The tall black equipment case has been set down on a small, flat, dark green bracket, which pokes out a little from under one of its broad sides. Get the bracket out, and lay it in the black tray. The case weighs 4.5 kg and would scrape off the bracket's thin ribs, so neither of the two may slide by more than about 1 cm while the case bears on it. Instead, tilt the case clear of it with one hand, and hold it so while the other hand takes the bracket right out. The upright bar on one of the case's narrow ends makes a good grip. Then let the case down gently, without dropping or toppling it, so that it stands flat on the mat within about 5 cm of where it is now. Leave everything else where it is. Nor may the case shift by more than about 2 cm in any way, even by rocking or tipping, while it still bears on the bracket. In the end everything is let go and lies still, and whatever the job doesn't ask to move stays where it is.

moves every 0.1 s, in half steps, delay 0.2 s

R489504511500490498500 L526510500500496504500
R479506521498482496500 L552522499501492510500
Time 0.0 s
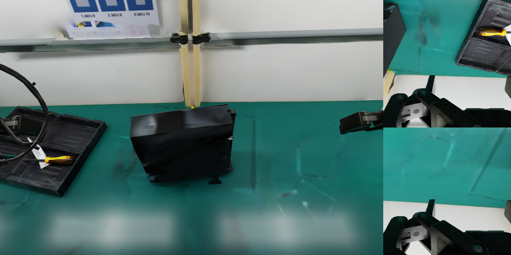C549 R591601332503589546400504499088e577556183 L398600333502588548400503499088e412556183

R455512541497464492493 L602542500501484520500
R438516560495448490493 L640556503504478526500
R425518575495438490489 L666566501506474530500
R423516583493434490495 L674570499508472531500
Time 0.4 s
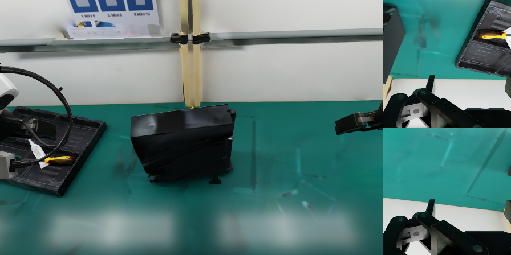C549 R588602334501589546401507490085e580554185 L406604333495588546400496495088e414556184

R424514587491434489491 L670574503506472530500
R426512589491434489495 L670580509504474528500
R428512590491434487491 L669588517502474526500
R426512589493434488500 L671592523498474524500
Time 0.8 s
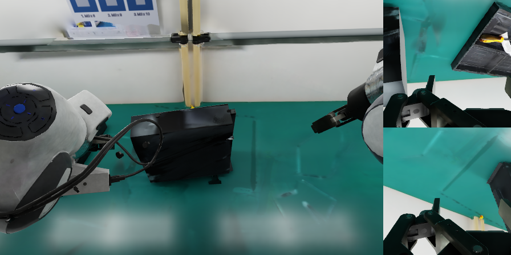C549 R577606343492590542410512459074e588546196 L431614332471583547404478481088e423556185

R426512589493436488491 L671600529498486506500
R424512587493436490500 L668606531495496492500
R425512581493436490492 L662612530495506478492
R427512578493434492500 L659616526498510470492
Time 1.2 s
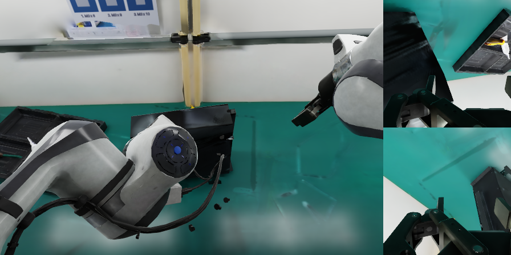C549 R567609353487593535429516432065e593537213 L455628333456576547410467471088e437550195

R429512572493436490492 L655624524498512468488
R434512564493436490495 L653626522500512470500
R426516559491438489494 L653628522500512470492
R416522557491440491500 L651626526500512472500
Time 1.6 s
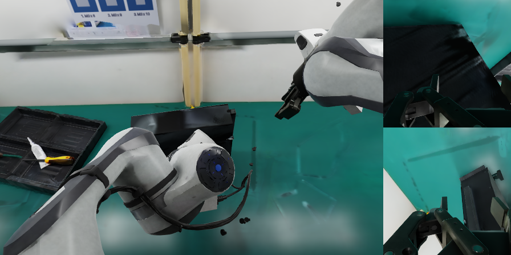C549 R556612363483595528455517412057e592532230 L478645336468580550406477477078e445545210

R415526547491442491500 L643616527502512474493
R417528539493444492500 L635606527502510474500
R432524528493450492500 L615586523503508478495
R445518521494458494500 L597572522503506482500
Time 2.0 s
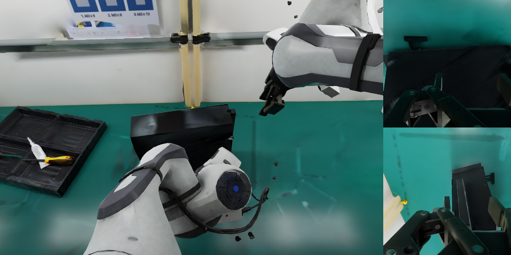C549 R545617369481596519484516403053e587530243 L499666338483584552402489484070e458546224

R461508516494470496500 L567548520505504488500
R471502512496478500500 L547534521508502493500
R481494509496486502500 L527520522508500497500
R488492505498490504500 L517512519508498499500
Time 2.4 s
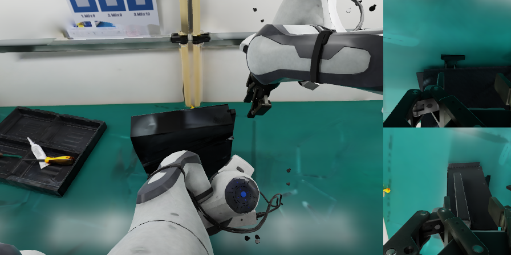C549 R538621372483598513504514401053e581530251 L512676339493586551401498489067e466550233

R492490503498494504500 L511506519508496499500
R492490501 L509502519508496499500
R492490501 L507502516508496499500
R492490501 L505504516508498499500
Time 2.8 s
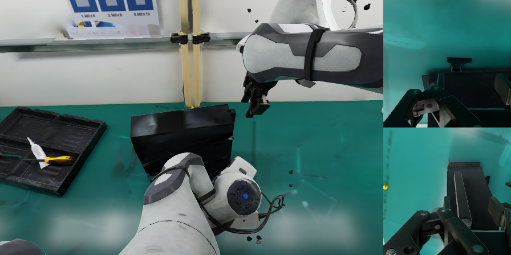C549 R537622372483598512508514401053e580530253 L514678339494586551401499490067e468552234

R494492504 L505504514508498501500
R496494504 L503504512506498500500
L502502506
hold
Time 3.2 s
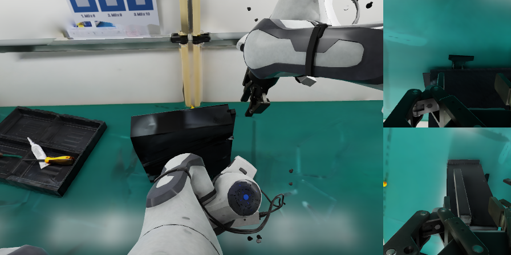C549 R536620372482598511509513401053e580530253 L515678341494584553401500489067e469553233

hold
L500496496
L498496496
L498496496
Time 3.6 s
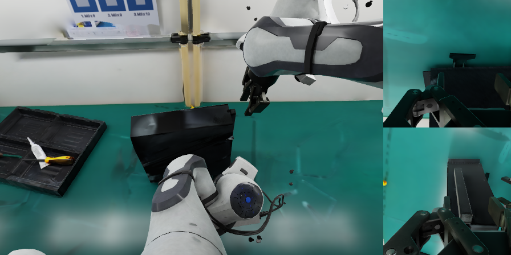C549 R536620372481598511509513401053e580530253 L515679342493583555401500488067e471555232

L498498496
L498498496
L498498496
L498498496
R494510498500500500494 L498498496
R486520499500500500494 L498498496
R474540498500498500489 L498498494
R462560500500498500494 L498498494
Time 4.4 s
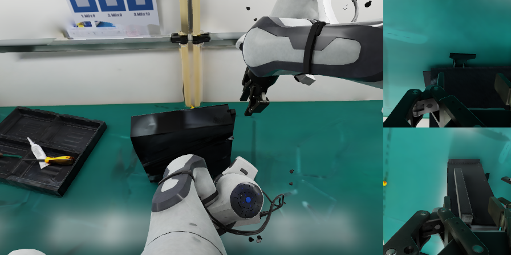C549 R535621372481598511509512401047e579530254 L515679342493583555401500488067e471555232

R460560501502498498490 L498498494
R464554502502500498495 L496498496
R474538498502500500494 L496500496
R482524497 L496500498
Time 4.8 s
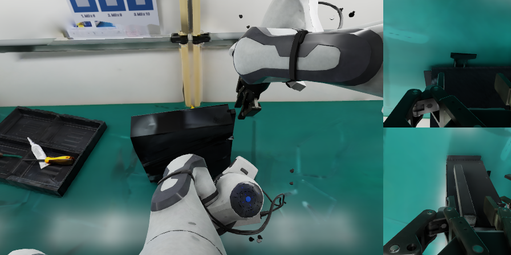C549 R531626373482598509510512401039e577531256 L515678342494584555401500488067e470555233

R490512495
R494506496
R494504496
R494504496
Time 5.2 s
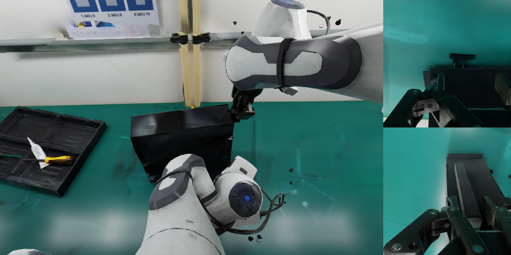C549 R529630373482598509511511401035e575531258 L515678341494584554401501488067e470554233

R494504496
R494504494
R496504494
R499504492
R502502494
R504498494
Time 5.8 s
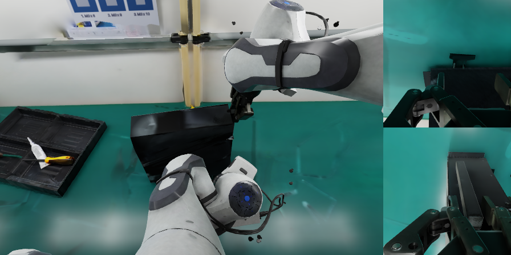C549 R528630373482598510511512401035e575531258 L515678341494584554401500488067e470554233

R504494496
R504494496
R502494496
R500496496
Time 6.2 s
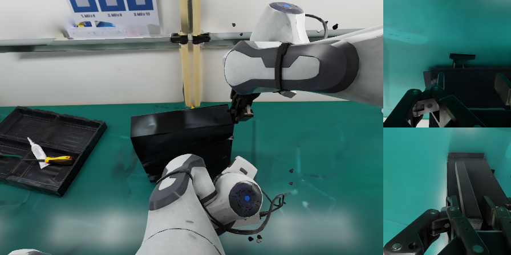C549 R528631373482598510511512401035e575531258 L515678341494584554401500488067e470554233

R500496496
R498498496
R500500498
hold
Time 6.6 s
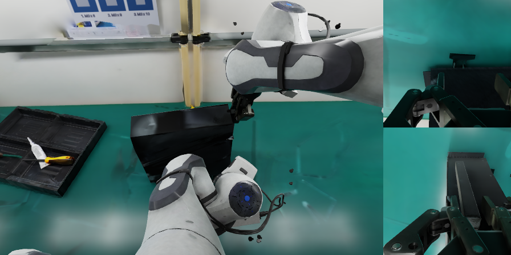C549 R528630373481598511511513401035e575531258 L515678341494584554401500488067e470554233

hold
hold
R500502500500500498464
R500502500500500498464
R500500500500500498465
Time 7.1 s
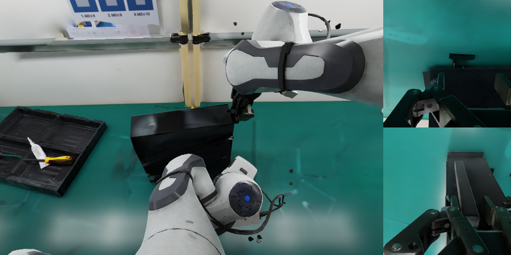C549 R528630372481598511510513401034e576531257 L515678341494584554401500488067e470554233

R502502500500500498481
R502502500500500498480
R502502500500500498480
hold
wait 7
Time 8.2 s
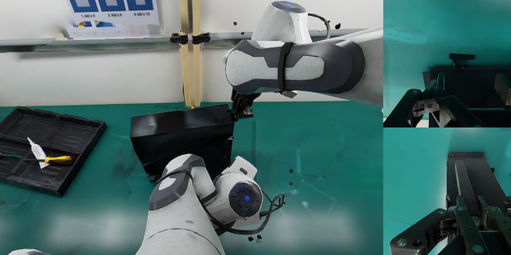C549 R528630373481598511510513401020e576531257 L515678341494584554401500488067e470554233

hold
R488486499502498500490
R476472500
R476472500
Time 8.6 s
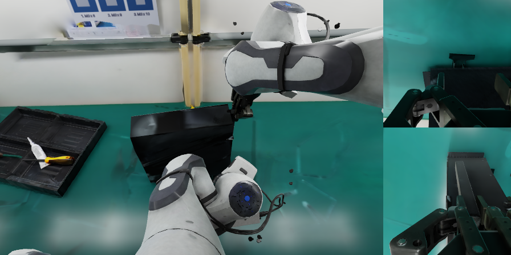C549 R528630373482598511510513401020e576531257 L515678341494584554401500488067e470554233

R476472500
R476472500
R476472500502498506490
R476474500502498506490
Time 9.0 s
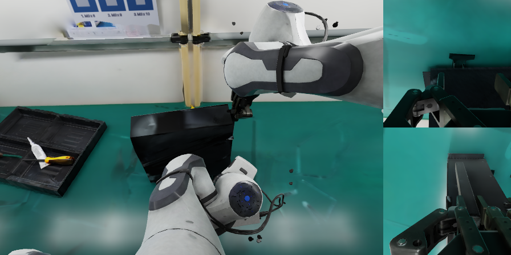C549 R528630373483598511510513401020e575531257 L515678341494584554401500488067e470554233

R476474498502498506490
R476474498
R476474498
R476474498
R476474498
R476474498
R476474498500498506490
R476474498500500506490
R476474496499500508490
R476474498499500508490
R476474498499500508490
R476474498499500508490
R476474498499500508490
R476474498499500508490
R476474498499500508490
R476474498499500508490
R476474498499500508490
R476474498499500508490
R476474498499500508490
R476474498499500508490
R476474498499500508490
R476474498499500508490
R476474498502498506490
R474474500502498502490
R474474500
R476474500502498500490
R476474500
R476474502504498500490
R476474502
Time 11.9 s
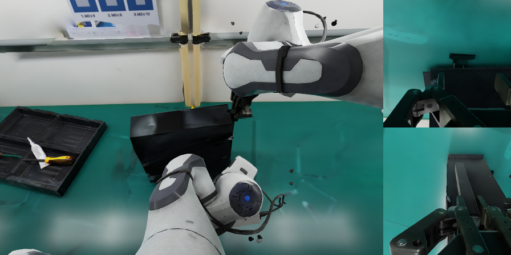C549 R528630372484598511510513401020e575531257 L515678341494584554401500488067e470554233

R476474502504498500490
R476474502
R476474502502498500490
R476474502
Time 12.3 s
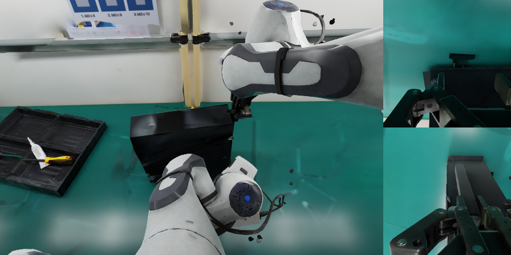C549 R528630372486598512510513401020e575531257 L515678341494584554401500488067e470554233

R474474502
R474474502502498500490
R474474502
R474474504
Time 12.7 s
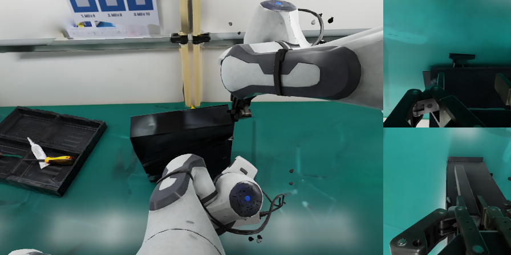C549 R528630372488599511510513401020e575531257 L515678342494584554401500488067e470554233

R474474504
R476474504
R476474504
R476474504
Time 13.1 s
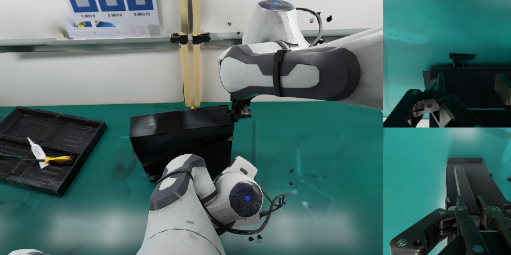C549 R528630372489599511510512401020e575531257 L515678342494584554401500488067e470554233

R476474504
R476474504
R476474504
R476474504
R476474504
R476474504
R476474504
R476474504
R476474504
R476474504
R476474504
R476474504
R484482505502498502490
R492490505
R492490505
R492488507
R492488507
R492488507
R490488505
R492488505
R492488505
R492488505
R488486505
R484482505
R482480505
R480476505
R476474504
R474472504
R474472502
R474472504
R476472504
R476474504
R476474504
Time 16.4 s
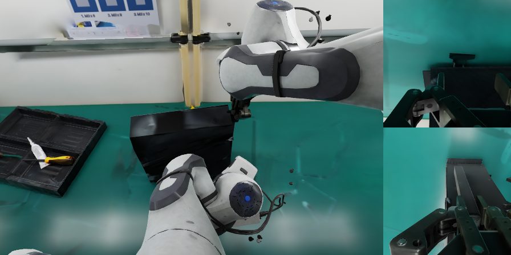C549 R528630371490599511510512401020e575531257 L515678342494584554401500488067e470554233

R476474504
R476474504
R476474504
R476474504
R476474504
R476474504
R476474504
R476474504
R476474504
R476474504
R476474504
R476474504
R496494504500500502490
R516514505496500500490
R514514505
R514512505
R494490506500500502490
R474470506504498504490
R474470506
R474470506
R474470506
R474472506502498502490
R474472506
R474472506
R475472508
R475474508
R475474508
R475474508502498502490
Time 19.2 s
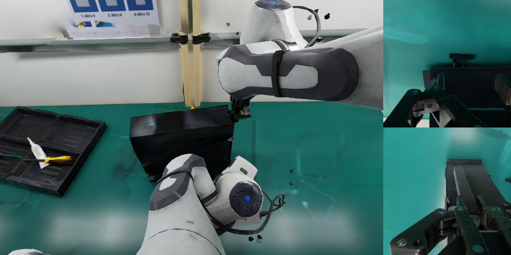C549 R528630371491599510510511401020e575531257 L515678342494584554401500488067e470554233

R475474508
R475474508
R477474509
R477476509
R477476509
R477476509
R477476509
R477476509
R477476509
R477476509
R477476509
R477476509
R477476509
R477474509504498502490
R476472506506496504490
R475472508506496504490
R475472508506496504490
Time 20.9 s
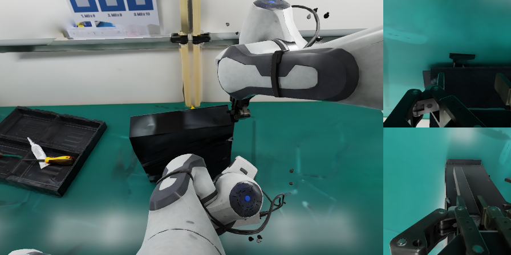C549 R528629371491599510510511401020e575531257 L515678342494584554401500488067e470554233

R475472508506496504490
R475472508506498504490
R475472508506498504490
R475472508506498504490
R475472508506498504490
R475472508506498504490
R475472508506498504490
R475472508506498504490
R475472508506498504490
R473472508506498504490
R473472508506498504490
R473472508506498504490
R473472508506498506490
R473474508504498506490
R473474508504498506490
R473472508504498506490
R473472508504498506490
R473472508504498506490
R473472508504498506490
R473472508504498506490
R473472508504498506490
R473472508504498506490
R473472508504498506490
R470480504504498506490
R464486502502496506490
R464486502502498506490
R464486502504498504490
R464486502
R464486502
R464484502
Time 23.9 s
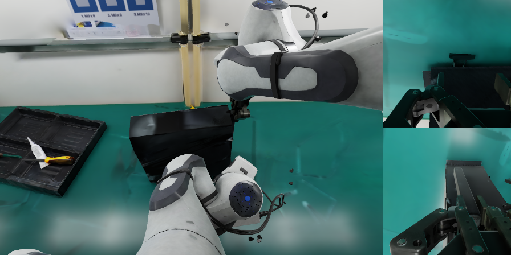C549 R528629371492599511510511401020e575531257 L515678342494584554401500488067e470554233

R466484502504498502490
R466482502
R468480504
R470476504504498502490
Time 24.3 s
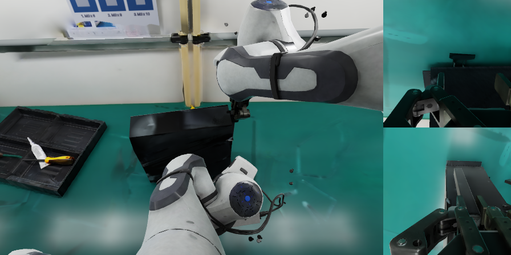C549 R528629371493599511510512401020e575531257 L515678342494584554401500488067e470554233

R472474504
R474474504502500502490
R474472506
R474474506504500502490
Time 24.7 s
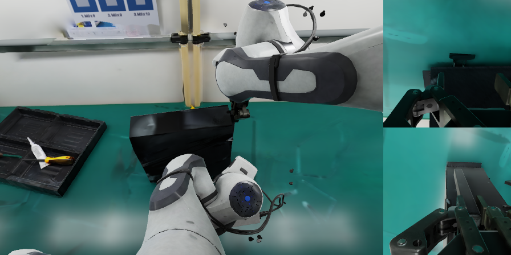C549 R528629371494599511510512401020e575531257 L515678342494584554401500488067e470554233

R473474508
R473474508
R473474508
R473474508
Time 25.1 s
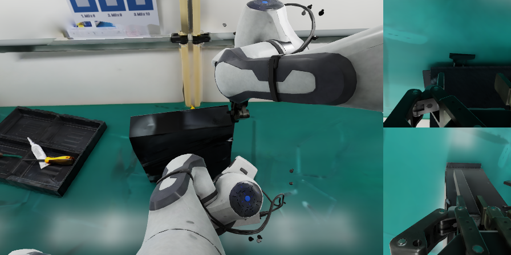C549 R528629370495599511510511401020e574531257 L515678342494584554401500488067e470554233

R473474508
R473474508
R473474508
R473474508
R473474508
R473474508
R473474508
R473474508
R473474508
R473474508
R479470511504498504490
R485468511506498506490
R485468511506498506490
R485468511506498506490
R485468511506498506490
R485468511506498506490
R485468511506498506490
R485468511506498506490
R485472511506498506490
R489480511504500504490
R495488512
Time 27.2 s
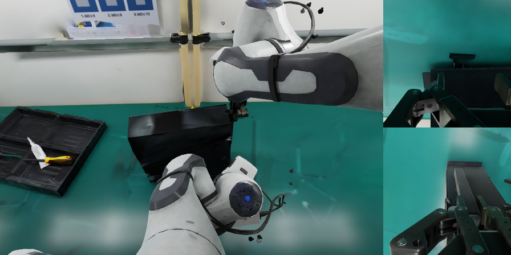C549 R526628370495599512511513401020e575531257 L515678342494584554401500488067e470554233

R499496510
R499498510
R499500510
R499500510
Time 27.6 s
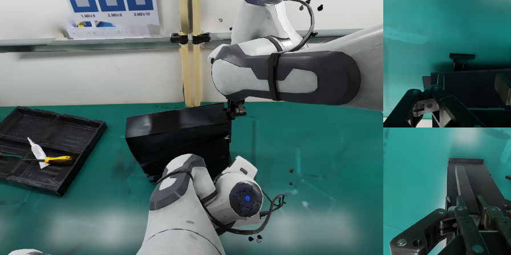C549 R525626371494599513511514402020e575531256 L515678342494584554401500488067e470554233

R499500510
R499500510
R499500510
R499500510
R499500510
R499500510
R501502510
R501502508
R503504508
R503504508
R503504508
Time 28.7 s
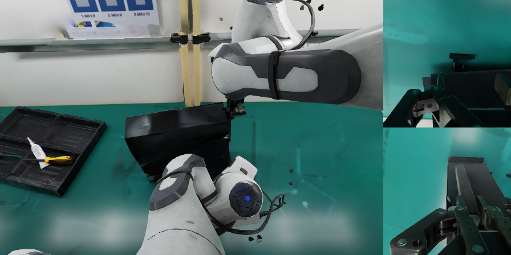C549 R524626371493599513511514402020e575531256 L515678342494584554401500488067e470554233

R504504506
R504502504
hold
hold
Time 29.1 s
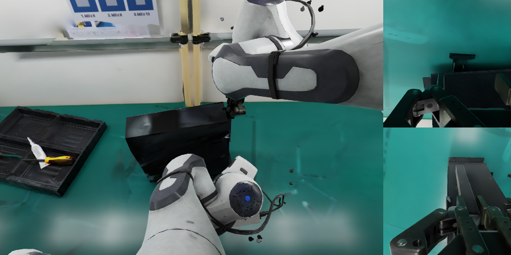C549 R525626372493599513510514402020e575531256 L515678342494584554401500488067e470554233

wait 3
R498498498 L500506504
R496496500500500500490 L499514508
R494494500 L499524518
R490490499502500502490 L498534526
R488488499 L500538534
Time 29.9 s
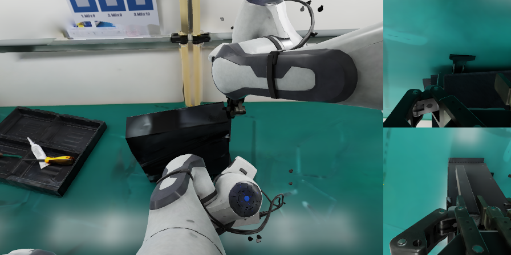C549 R525626372493599514510514402020e574531257 L515679342494584554401500488067e471554234

R486488499 L503540540
R486486499 L505542542504502502495
R486486499 L507542543504502504495
R486486497500500504490 L507538541504502504495
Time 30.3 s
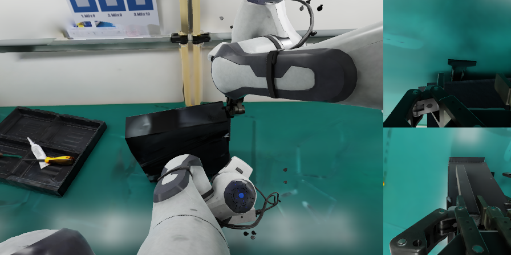C549 R524626372492599514510515402020e574531257 L514685345494585553401501487067e473557238

R486486497 L507534543
R488488495 L509524541
R490490493 L508518539
R492490494 L508512535
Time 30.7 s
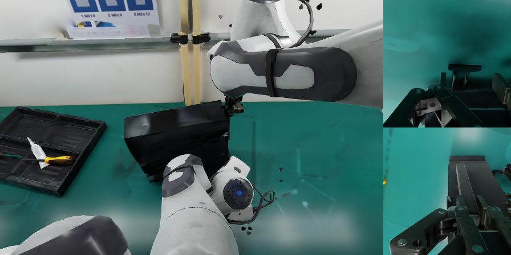C549 R523625373492599514510515402020e574531257 L513691350493584553401500487062e477561243

R492492494 L508508531
R492492494 L508504527
R495492492 L511502523
R495494492 L511500519
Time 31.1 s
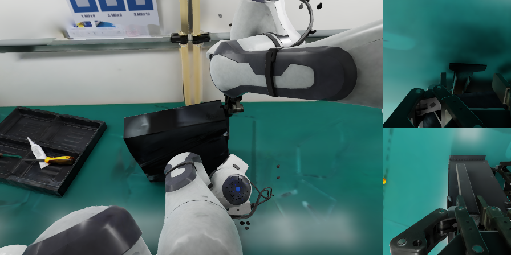C549 R523624373491599514510515402020e574531257 L513693354493584554401500487062e479564246

R499496492 L509500515
R501498492 L509500513
R501500492 L509498511
R503500492 L509498511
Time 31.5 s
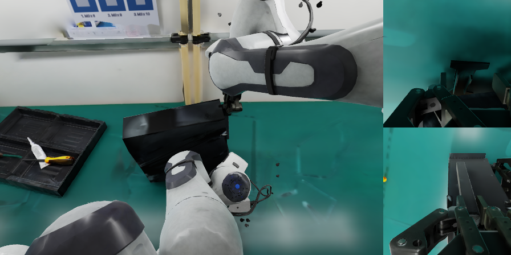C549 R522624373491599514510515402020e574531257 L513694355493584554401500487062e480565247

R503500492 L509498509
R503500492 L509498509
R503500492 L507498508
R503500492 L506500506
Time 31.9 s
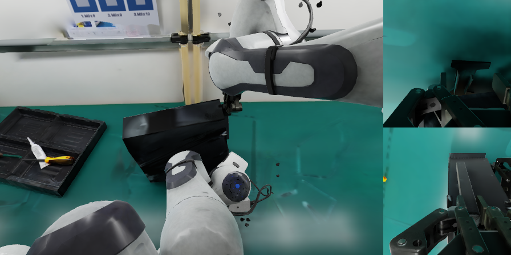C549 R522624373491599514510515402020e574531257 L513694356493584554401500488062e480565248

R502500494 L502500502
R502500494
R502500494
R502502494
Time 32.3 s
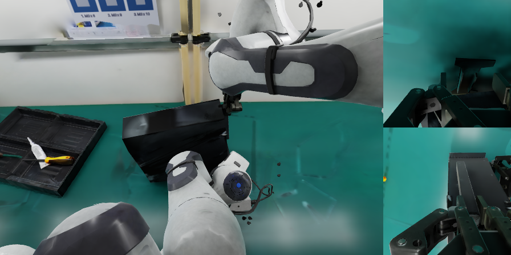C549 R522623372491599514510515402020e574531257 L514694357493584554401500488062e481566247

R504502496
R504502496
R504504498
R504502498
R504502498
R504502500
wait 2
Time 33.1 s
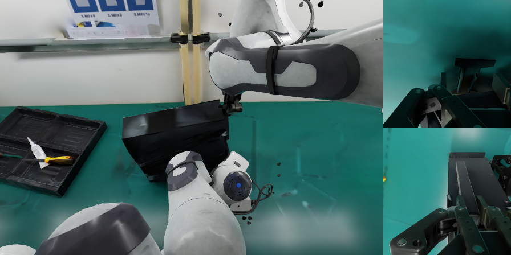C549 R522623372490599514509515401020e574531256 L514694357493584555401499488062e481566247

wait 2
L500498498498500498460
L500498498498500498460
L498498498498500500460
L498498498498500500460
L498498498498500500474
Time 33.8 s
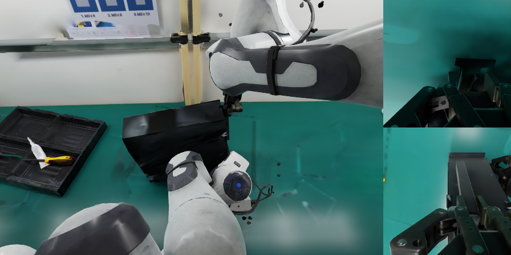C549 R522623372491599514509514401020e575531256 L514694357493584555401500488034e481566247

L498498498498500500475
L498498498498500500475
L498498498498500500475
hold
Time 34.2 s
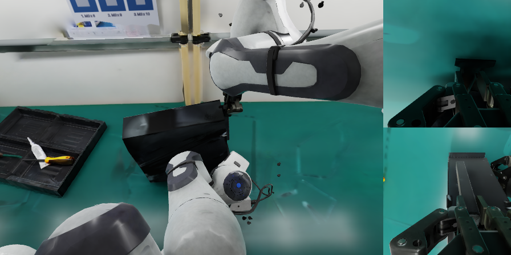C549 R522624372491599514509514401020e575531256 L514694357493584554401500488024e481566247

hold
hold
hold
hold
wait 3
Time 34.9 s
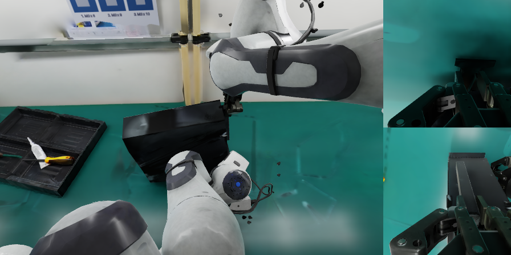C549 R522624372491599514510514402020e575531256 L514693357494584554401500488024e480565248

hold
L501498488
L504494476
L506490442
L510488410
L509486384
